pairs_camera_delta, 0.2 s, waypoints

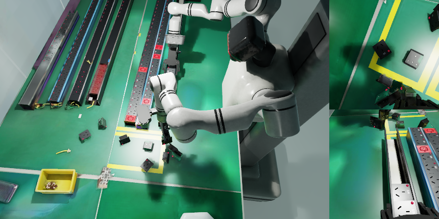R 35 -214 1225, -7 91 41, -99 -11 7, 61. L 3 127 993, 4 68 74, -27 -70 66, 22. Camera 1014, 0 -51 -86

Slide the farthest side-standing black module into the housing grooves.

R: grip=-40 | L: position x=+22 y=-15 z=+14 rotation rx=+0.5 ry=+4.7 rz=+7.7 grip=-22
